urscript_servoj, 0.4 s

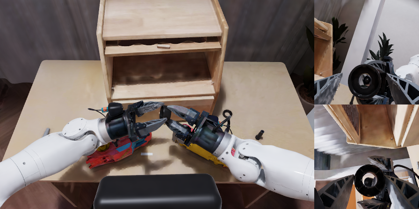R joints -47 -19 4 -115 154 12 37, 382 -46 258, 53 83 18, -9 26 -96, 46. L joints 51 -41 -18 -93 -81 -20 -48, 386 -23 260, 15 -95 27, -95 -7 30, 66. Camera -4 2 853, 58 -2 -81, -2 -100 1
servoj([-0.8138, -0.3330, 0.0710, -2.0010, 2.6846, 0.2053, 0.6514]) # right
rq_move(118) # right
servoj([0.8937, -0.7087, -0.3187, -1.6215, -1.4124, -0.3447, -0.8405]) # left
rq_move(60) # left

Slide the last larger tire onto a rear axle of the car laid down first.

rq_move(255) # right
servoj([0.8895, -0.7030, -0.3159, -1.6283, -1.4083, -0.3338, -0.8303]) # left
rq_move(179) # left
